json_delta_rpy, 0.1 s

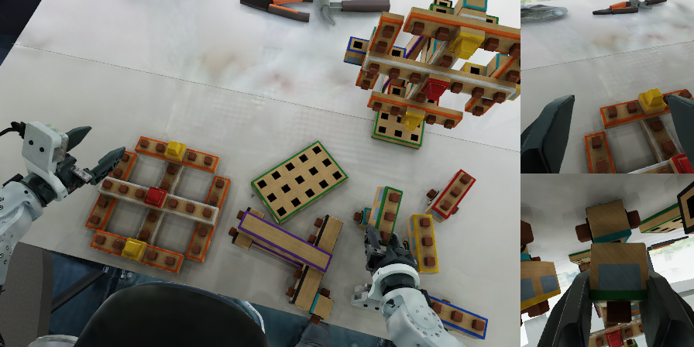R 283 -190 63, 82 17 -55, -2 96 26, 31. L 301 277 143, 90 -30 -31, -31 -95 1, 67. Camera 90 -33 687, 37 9 -92, 24 -97 0

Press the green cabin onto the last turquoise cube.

{"right": {"position": {"x": 0.1, "y": 0.2, "z": -3.2}, "grip": 0.00}}
